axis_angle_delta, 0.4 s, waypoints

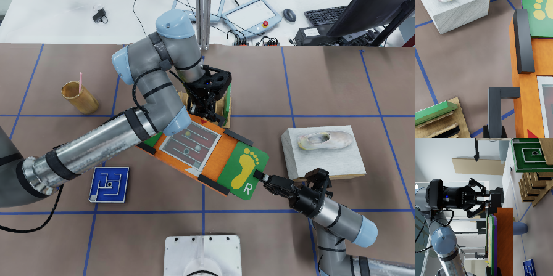R 297 -163 224, 50 86 1, -1 1 -100, 7. L 509 -26 198, -23 -27 -94, -88 48 7, 15. Camera 191 -3 820, 35 -2 -94, -2 -100 2

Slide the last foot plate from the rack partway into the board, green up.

right position: 1.5 2.5 0.0; rotation: -0.66 0.74 -0.12 0.1; gripper: 0.0
left position: 0.0 0.0 0.0; gripper: 0.0
